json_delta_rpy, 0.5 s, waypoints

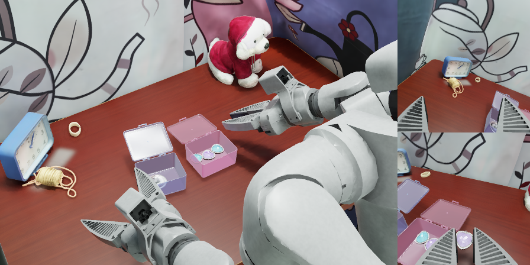R 352 -124 78, 76 29 -58, 36 -93 1, 27. L 218 257 181, 94 0 -35, 12 -94 33, 119. Base. Camera -455 547 1004, 60 -43 -68, -58 -81 0

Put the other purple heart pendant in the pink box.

{"right": {"position": {"x": -1.8, "y": 6.6, "z": 11.8}, "rotation": {"roll": 1.0, "pitch": -3.2, "yaw": -2.1}, "grip": 0.00}, "left": {"position": {"x": -0.1, "y": 0.0, "z": 0.0}}, "base": {"forward": -0.1, "left": -0.1, "turn_left": 0.0}}
